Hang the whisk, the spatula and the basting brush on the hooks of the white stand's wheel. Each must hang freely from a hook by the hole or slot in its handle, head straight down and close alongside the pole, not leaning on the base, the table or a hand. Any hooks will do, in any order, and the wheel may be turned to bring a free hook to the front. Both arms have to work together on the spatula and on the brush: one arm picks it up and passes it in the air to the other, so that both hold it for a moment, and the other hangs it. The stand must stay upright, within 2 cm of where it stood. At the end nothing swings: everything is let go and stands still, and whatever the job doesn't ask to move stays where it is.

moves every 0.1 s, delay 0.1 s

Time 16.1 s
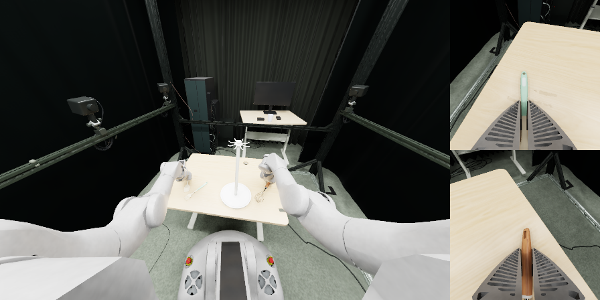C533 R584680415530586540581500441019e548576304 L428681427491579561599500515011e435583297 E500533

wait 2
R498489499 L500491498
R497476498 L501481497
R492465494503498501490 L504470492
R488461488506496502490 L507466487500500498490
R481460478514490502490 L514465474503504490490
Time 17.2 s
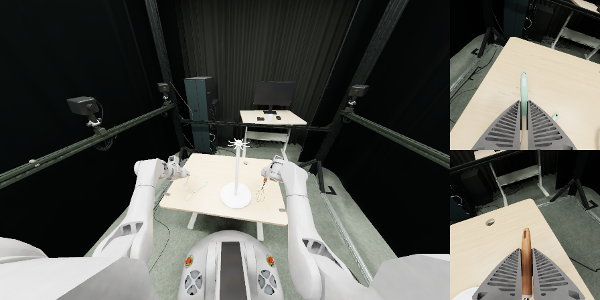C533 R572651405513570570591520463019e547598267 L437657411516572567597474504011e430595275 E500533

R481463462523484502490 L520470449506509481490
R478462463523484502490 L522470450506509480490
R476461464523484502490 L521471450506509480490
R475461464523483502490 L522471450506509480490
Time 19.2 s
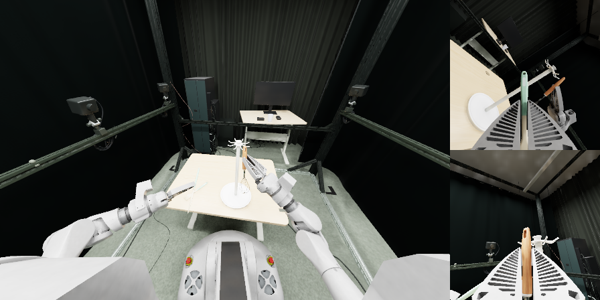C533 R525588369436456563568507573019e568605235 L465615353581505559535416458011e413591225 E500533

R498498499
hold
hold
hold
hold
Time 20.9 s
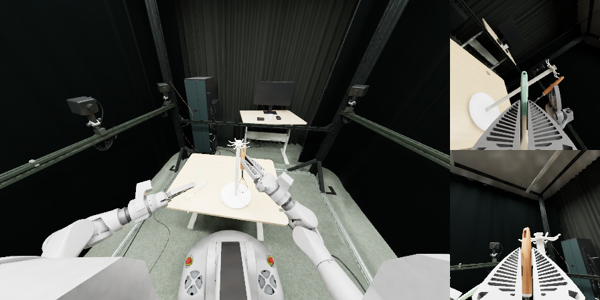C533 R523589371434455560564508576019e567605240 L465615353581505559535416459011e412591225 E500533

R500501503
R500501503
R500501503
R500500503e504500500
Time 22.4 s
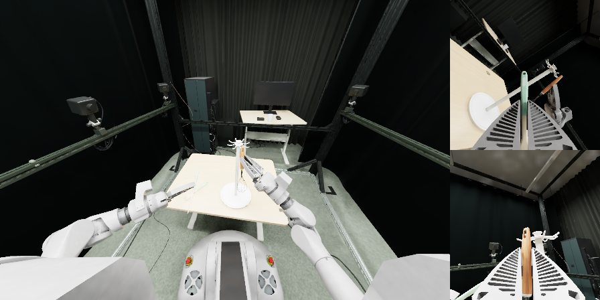C533 R523590372434455560564508576019e568605241 L465615353581505559535416459011e412591225 E500533

R502498495
R503499495
R503499495
R502499495
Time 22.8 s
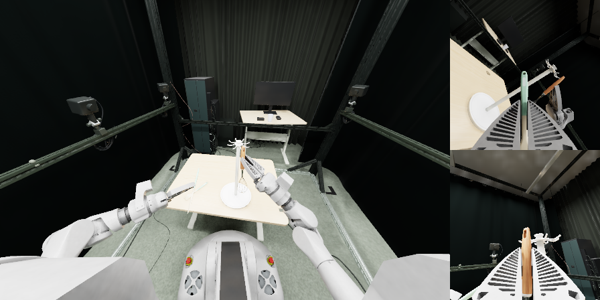C533 R523589370434454560564507576019e568605239 L465615353581505559535416459011e412591225 E500533

R501500497
hold
hold
hold
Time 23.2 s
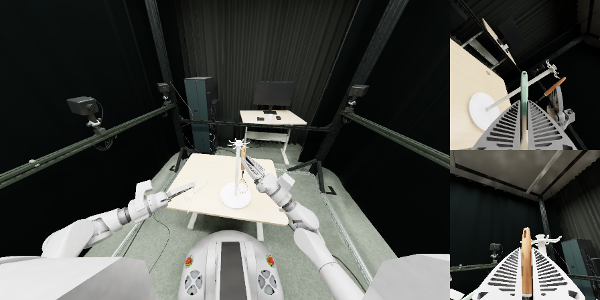C533 R524588369434455560564508576019e569605238 L465615353581505559535416459011e412591225 E500533

hold
hold
R498500500500505500490
R496501499500509499490
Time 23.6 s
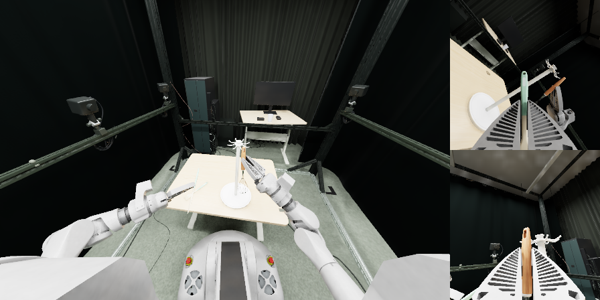C533 R524589369436455562566508574019e568605237 L465615353581505559535416459011e412591225 E500533

R495500498500506500490
R495500499
R496500501
R496500501
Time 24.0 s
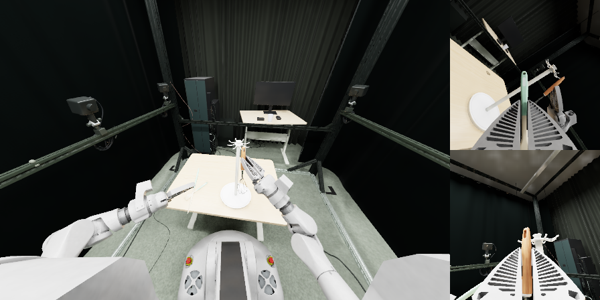C533 R523589369439456566570509571019e566604234 L465615353581505559535416459011e412591225 E500533

R496500501
R496500501
R496500501
R496500501
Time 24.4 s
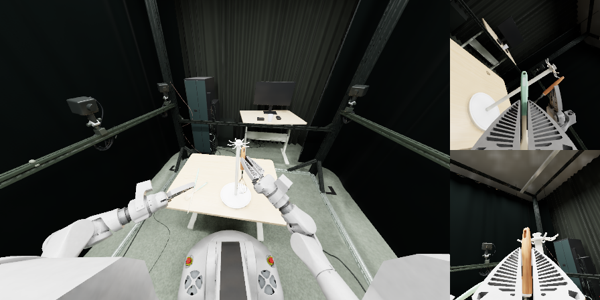C533 R523589370439455566570509571019e565605234 L465615353581505559535416459011e412591225 E500533

R496501501
R496501501
R495500501
R495500501
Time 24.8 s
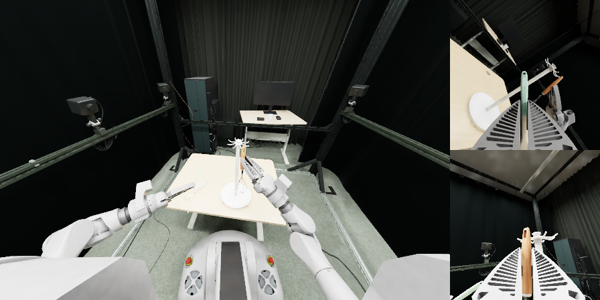C533 R523590371440455566570509570019e565605235 L465615353581505559535416459011e412591225 E500533

R495500501
R496500502
R496500501
R496499499
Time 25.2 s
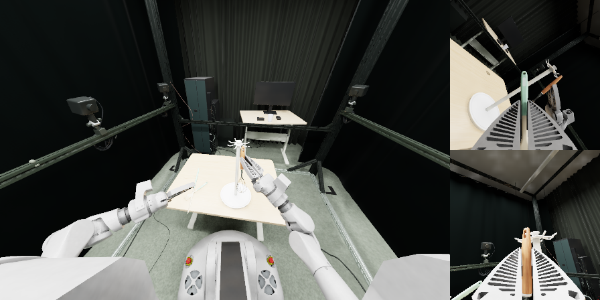C533 R523590372440456566570509570019e565605236 L465615353581505559535416459011e412591225 E500533

R496499498
R496499498
R496499498
R497500499
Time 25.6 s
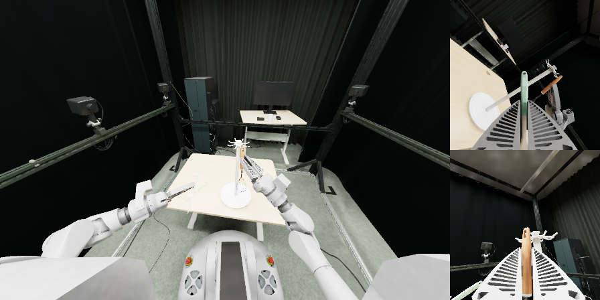C533 R522590372439455566570509571019e565605237 L465615353581505559535416459011e412591225 E500533

R498500500
hold
hold
hold
R500500502500497500490
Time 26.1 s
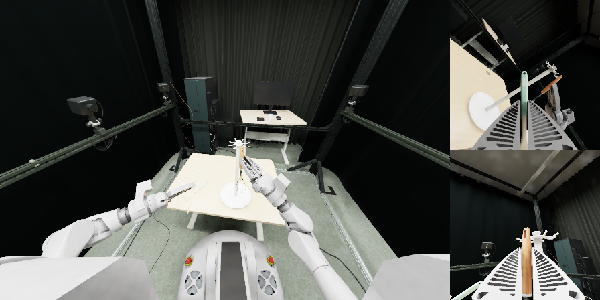C533 R522590372439455566570508571019e565605237 L465615353581505559535416459011e412591225 E500533

R500501504500494500490
R501502507501496500490
R501503508502499500490
R501501509504500501490
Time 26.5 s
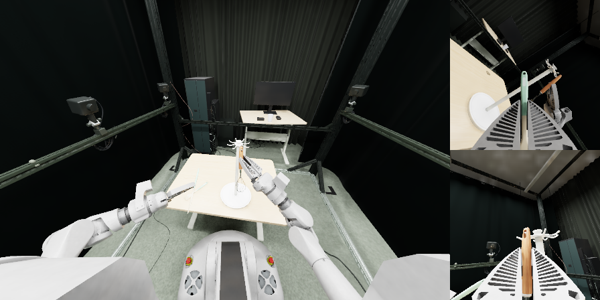C533 R521591373435455561566506575019e565605243 L465615353581505559535416459011e412591224 E500533

R500500509505500502490
R500500509506501503490
R501500507507501503490
R501499506506500502490
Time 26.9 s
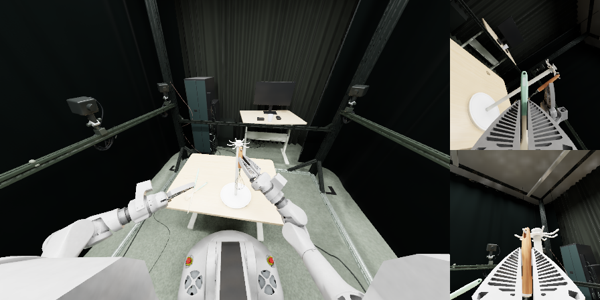C533 R521592375436448557566502575019e562605252 L465615353581505559535416459011e412591224 E500533

R501499507504501502490e502497522
R503498505e505499511
R505500504
R506499503
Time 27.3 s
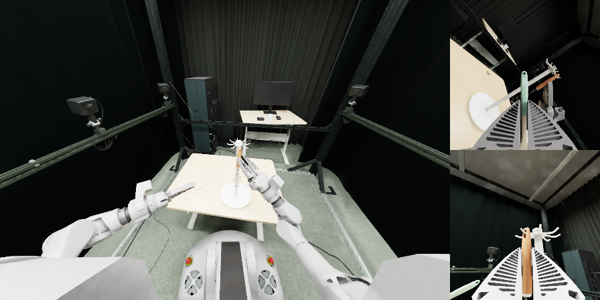C533 R520592376437445555566500575019e561604258 L465615353581505559535416459011e412591224 E500533

R505499502
R505499502
R505499502
R504500501
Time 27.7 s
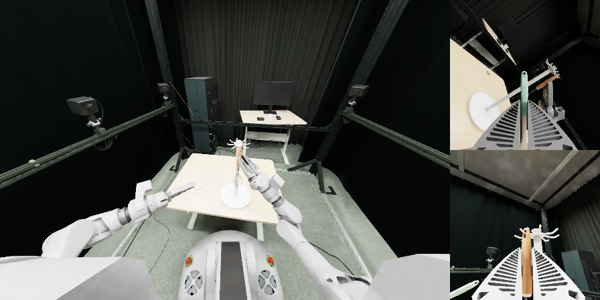C533 R520592377437445556566500575019e561604258 L465615353581505559535416459011e412591224 E500533

R502500501
hold
hold
R501500500500500500514
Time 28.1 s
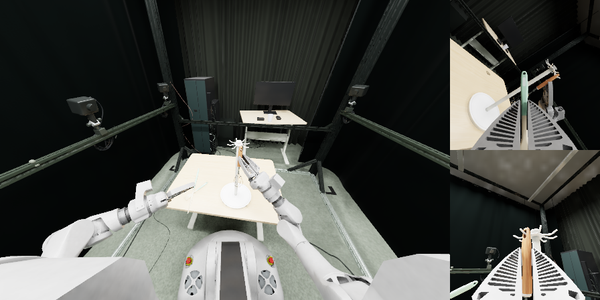C533 R521592377438445556566500575019e561604258 L465615353581505559535416459011e412591224 E500533

R501500500500500500506
R500500500500500500505
hold
hold
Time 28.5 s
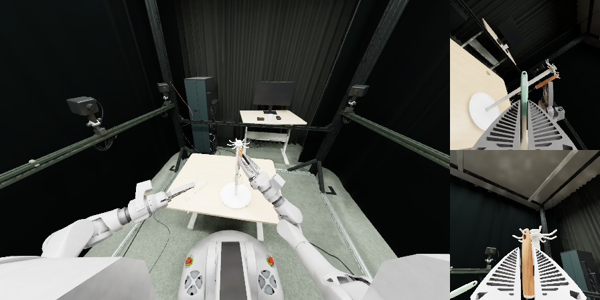C533 R521592377438445556567500575024e561604258 L465615353581505559535416459011e412591224 E500533

hold
R500501500500499500513
R500501500500499500513
R500500501500500500508
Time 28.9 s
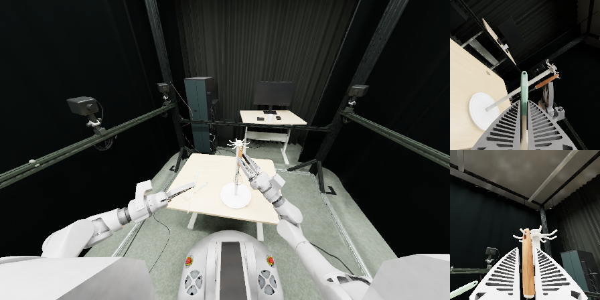C533 R521592377438445555566500575035e561604258 L465615353581505559535416459011e412591224 E500533

hold
hold
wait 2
R507501492499500498500
R515501485498500496500
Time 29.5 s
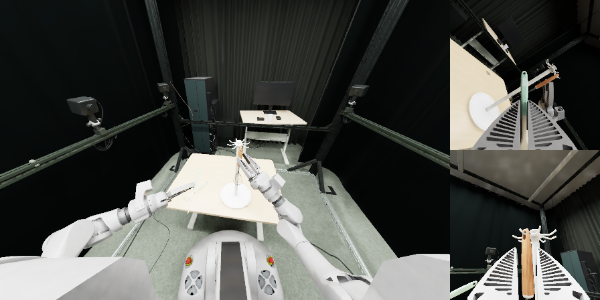C533 R522591376438445556567500575036e564604255 L465615353581505559535416459011e412591224 E500533

R522500483494499493492
R524498484492498491492e549499457
R525492492489495487474e565491465
R525486501487492483479
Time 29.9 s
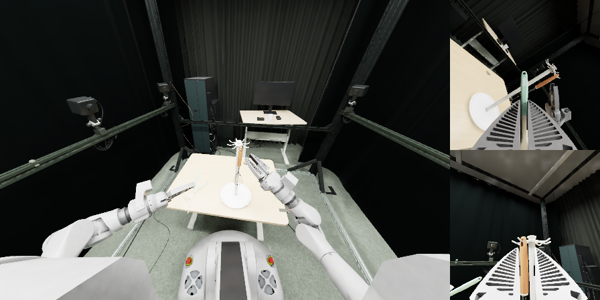C533 R531589372432456559566499575021e577604245 L465615353581505559535416459011e412591224 E500533

R518482514486491481487
R509483522485491481500 Le495496498
R497488521489494487500 Le495496498
R488493516495496492500
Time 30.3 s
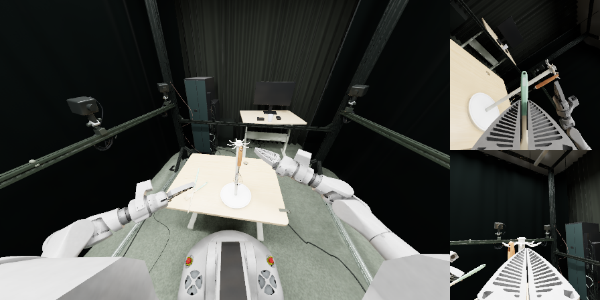C533 R537581380418486556557499582000e602596245 L465615353581505559536416459011e411590224 E500533

R482498510498498497500
R482498508
R485500501499504500500
R490500496499509500500
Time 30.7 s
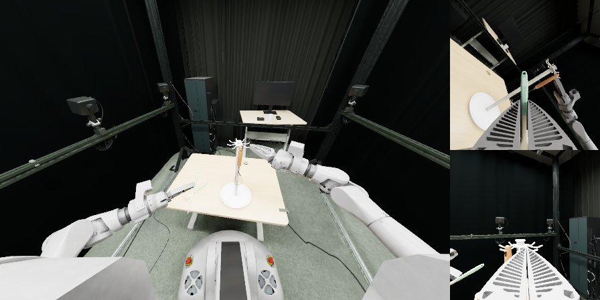C533 R531580383419489557557499582000e604594246 L465615353581505559535416459011e411590224 E500533

R491504488499514500500
R490506485499517500500
R487505483499518501500
R487505485498518501500e473505454
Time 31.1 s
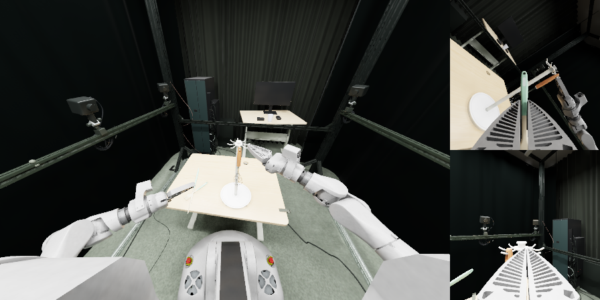C533 R529580380434489574575498566000e599595232 L465615353581505559535416459011e411590224 E500533

R485505486498518501500
R485503489499518502500
R485502492499518502500
R486501494499518501500
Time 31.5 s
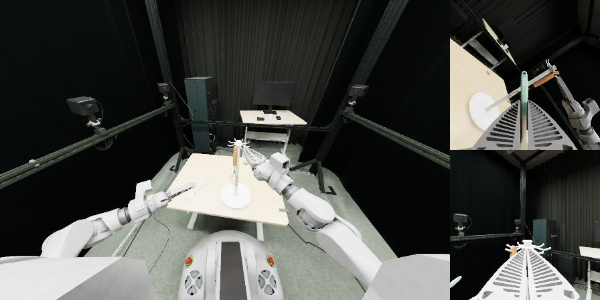C533 R523581376453489587588498548000e589597220 L465615353581505559535416459011e411590224 E500533

R489500496499516501500
R491500499499513501500
R497500489500507501500
R503499479 Le496497498
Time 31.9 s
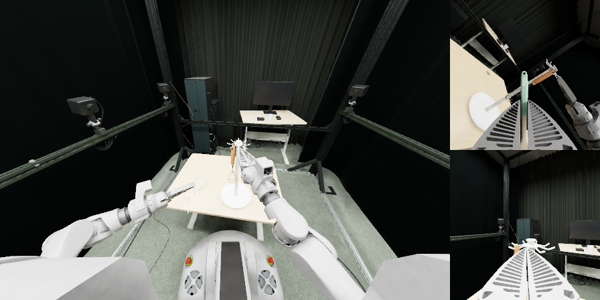C533 R520581374472490595596499528000e579597212 L465615353581505559535416459011e410590224 E500533

R506503469500500501514 Le496497498
R508506465499500500509
R502511471495494504513
R496515478490488509506
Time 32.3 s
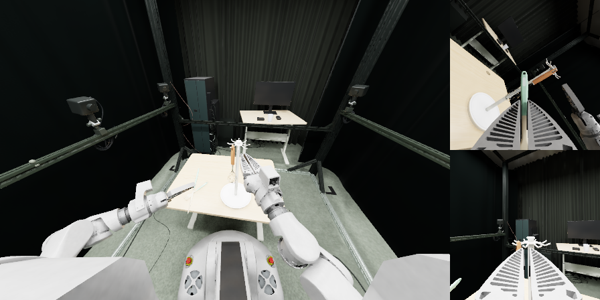C533 R522583362470491595595502531011e583592204 L465615353581505559535416459011e410589224 E500533

R492514484487484512507
R490514488486483513500
R489515490485482513506
R489515491485482513505
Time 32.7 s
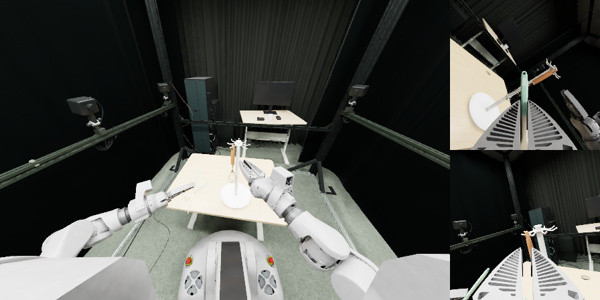C533 R520587358449500586583527549018e591589203 L465615353581505559535416459011e410589224 E500533

R488515491486482513506
R489517492486482512500
R490518493485482512506
R490517494485482513505e512509534
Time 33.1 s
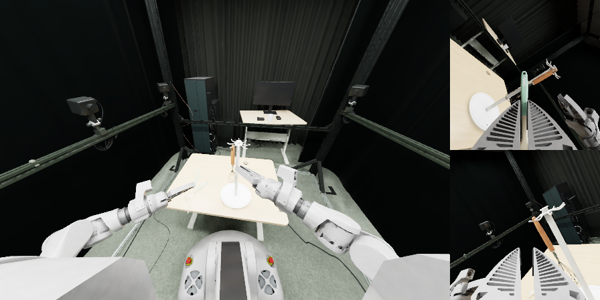C533 R515593354429505570561553559025e598590213 L465615353581505559535416459011e410589224 E500533

R491516494486482513506e510509538 L512496496500500496490
R492515495486483513500 L523493492500500491490
R492515496486483513506 L536490488500501487490
R491514495486482513505 L543488486500502484490
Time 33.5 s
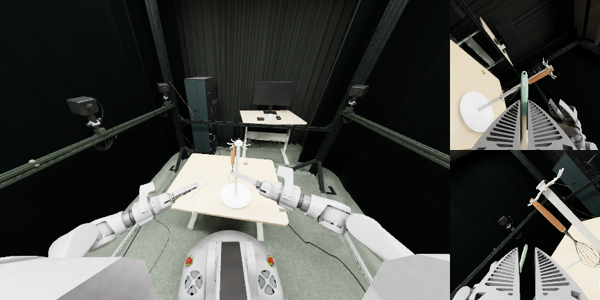C533 R512598351415502552537572558030e602593226 L471614351581499559529414459011e413591222 E500533

R492513496486482513506 L546485485500502483490
R493512497486482513500 L544486485500501483490
R496509499488486511505 L537487487500500485490
R498505502491489508500 L529490490500500488490
